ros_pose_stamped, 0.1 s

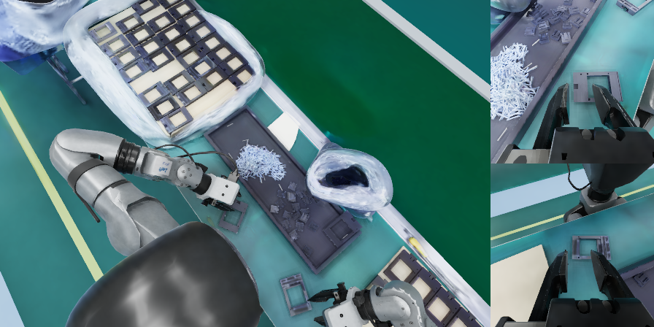R 149 -181 54, -67 24 -70, 34 94 -1, 34. L 150 116 30, 36 -60 -71, -86 -50 -2, 34. Camera 107 16 663, 19 25 -95, 80 -61 0
right_pose: {position: {x: 0.1485, y: -0.1814, z: 0.0544}, orientation: {x: -0.159, y: -0.909, z: -0.064, w: 0.381}}
right_gripper: {position: 0.0337}
left_pose: {position: {x: 0.1496, y: 0.1164, z: 0.0297}, orientation: {x: 0.800, y: -0.465, z: 0.333, w: 0.181}}
left_gripper: {position: 0.0344}

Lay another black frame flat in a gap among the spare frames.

right_pose: {position: {x: 0.1486, y: -0.1814, z: 0.0544}, orientation: {x: -0.160, y: -0.909, z: -0.064, w: 0.380}}
right_gripper: {position: 0.0347}
left_pose: {position: {x: 0.1495, y: 0.1122, z: 0.0184}, orientation: {x: 0.805, y: -0.455, z: 0.333, w: 0.186}}
left_gripper: {position: 0.0355}
